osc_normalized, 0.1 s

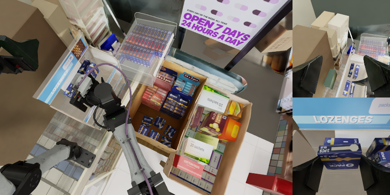R 246 257 593, -2 99 -13, 100 2 -2, 71. L 256 315 875, 94 33 -8, 34 -94 0, 87. Camera 159 -87 1228, 27 13 -95, 43 -90 0

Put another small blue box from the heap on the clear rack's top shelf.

[0.000, 0.001, -0.003, 0.000, 0.000, 0.000, -0.55, 0.000, 0.000, 0.000, 0.000, 0.000, 0.000, -1.00]
